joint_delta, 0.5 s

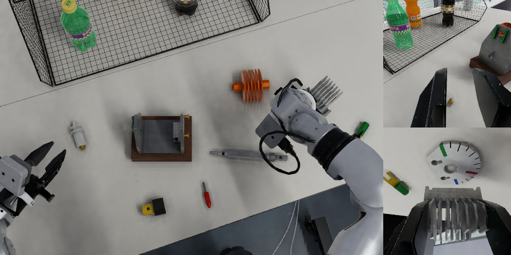R joints -90 -58 89 17 -20 8 76, 361 -255 84, 24 -44 -87, 87 50 -2, 46. L joints -17 51 17 14 -34 16 -60, 344 229 126, 72 -66 -20, -67 -74 0, 24. Camera 87 22 917, 31 -5 -95, -17 -99 0

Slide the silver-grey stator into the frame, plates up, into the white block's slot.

R302442470129578519610454 L500500500500500500500499
